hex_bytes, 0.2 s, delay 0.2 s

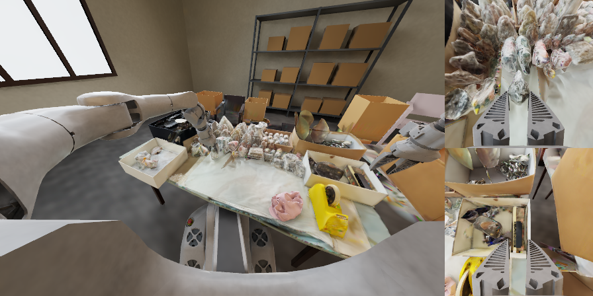R 709 407 397, 10 97 23, 91 0 -41, 48. L -59 504 670, 20 92 35, 88 -1 -47, 54. Base. Camera 587, 0 58 81, 100 1 0

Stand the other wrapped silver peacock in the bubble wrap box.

80080080080080080095376F74854781E80C82AA50800800800
